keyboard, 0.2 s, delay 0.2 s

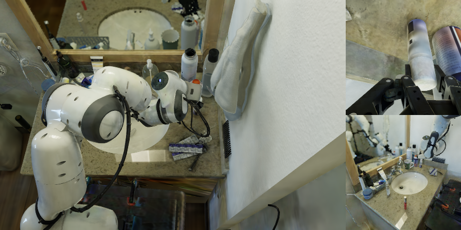R 108 1082 630, 46 85 25, -48 0 88, 35. Camera 1186, 0 89 46, 100 1 0

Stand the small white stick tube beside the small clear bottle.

> a6 r19 s2 x35
